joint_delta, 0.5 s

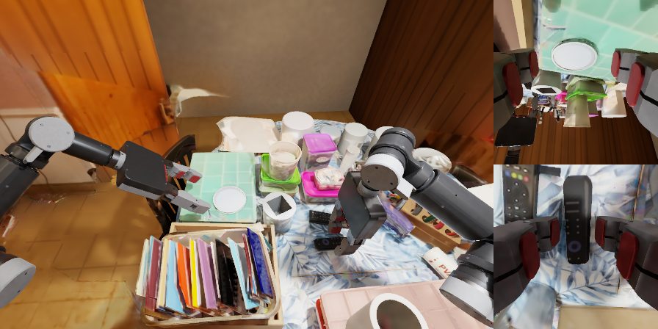R joints -52 90 -138 85 29 -109 -40, 425 -294 29, 1 0 -100, -100 0 -1, 57. L joints -134 -84 122 -75 -53 78 -140, 549 141 132, 21 -62 -76, 96 29 3, 106. Torso joints 62. Base. Camera 77 -4 739, 70 -1 -71, -1 -100 -1

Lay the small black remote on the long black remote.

R484496494488490523492498 B500500500
